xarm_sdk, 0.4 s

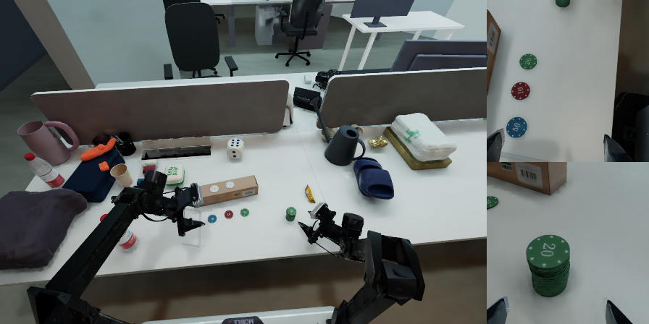R 360 -283 56, 71 59 -39, 64 -77 1, 68. L 323 111 211, 13 -71 -69, -98 -19 1, 70. Camera -41 -13 867, 67 -4 -75, -7 -100 -1
right.set_servo_cartesian([359.8, -282.9, 56.3, 178.3, -66.9, 41.6])
right.set_gripper_position(653)
left.set_servo_cartesian([323.1, 111.3, 211.4, 179.3, -46.5, -78.5])
left.set_gripper_position(671)

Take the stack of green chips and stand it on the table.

right.set_servo_cartesian([345.6, -285.9, 71.0, 180.1, -66.7, 41.3])
right.set_gripper_position(660)
left.set_servo_cartesian([323.0, 111.3, 211.5, 179.4, -46.4, -78.5])
left.set_gripper_position(679)
